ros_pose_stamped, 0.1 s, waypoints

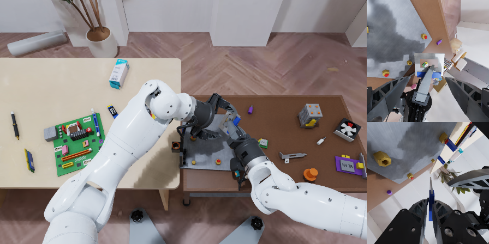R 501 -78 118, 91 35 -21, -15 76 63, 8. L 491 -49 142, 14 -76 -64, 61 -44 66, 83. Camera 85 64 814, 51 3 -86, 5 -100 0
right_pose: {position: {x: 0.5007, y: -0.0779, z: 0.1182}, orientation: {x: 0.128, y: 0.766, z: 0.321, w: 0.542}}
right_gripper: {position: 0.0078}
left_pose: {position: {x: 0.4913, y: -0.0489, z: 0.1425}, orientation: {x: 0.845, y: 0.324, z: -0.076, w: 0.419}}
left_gripper: {position: 0.0832}

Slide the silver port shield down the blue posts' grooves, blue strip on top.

right_pose: {position: {x: 0.5002, y: -0.0777, z: 0.1183}, orientation: {x: 0.128, y: 0.766, z: 0.321, w: 0.542}}
right_gripper: {position: 0.0000}
left_pose: {position: {x: 0.4868, y: -0.0324, z: 0.1531}, orientation: {x: 0.844, y: 0.324, z: -0.075, w: 0.421}}
left_gripper: {position: 0.0848}
